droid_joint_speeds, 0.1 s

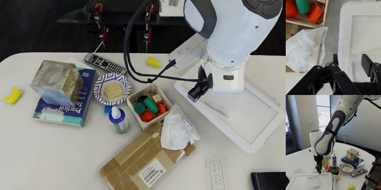R joints 22 38 2 -113 -3 151 -18, 546 246 164, -2 -1 -100, -67 74 1, 45. Camera 810 64 687, -45 0 -89, 1 100 0

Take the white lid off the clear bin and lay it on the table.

[0.00, 0.09, 0.00, 0.04, 0.00, 0.05, 0.00, 0.49]
